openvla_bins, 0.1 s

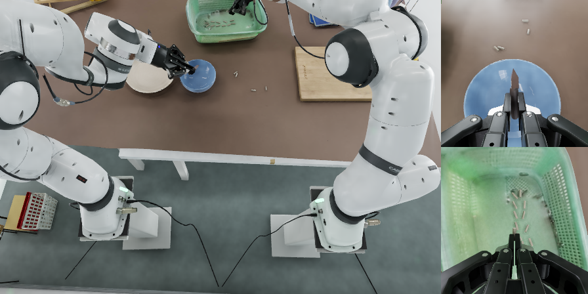R 46 -520 1094, -46 18 87, 6 -97 23, 4. L -105 -271 1005, 76 21 61, 4 93 -37, 11. Camera 923, 0 -37 -93

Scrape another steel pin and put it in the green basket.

126 129 134 129 129 128 1 128 128 128 128 128 128 0
